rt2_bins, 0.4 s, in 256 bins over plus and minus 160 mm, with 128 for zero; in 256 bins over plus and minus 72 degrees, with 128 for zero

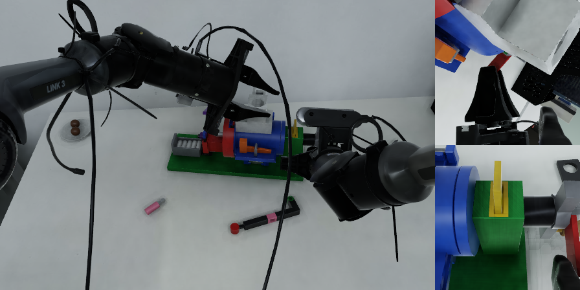R 408 -138 67, 76 -13 -64, -16 -99 1, 15. L 433 -36 182, 21 -80 -57, 50 -41 76, 28. Camera -12 20 547, 69 4 -72, 0 -100 -5

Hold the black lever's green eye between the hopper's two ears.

0 113 130 142 128 128 128 216 128 128 128 128 128 128 180
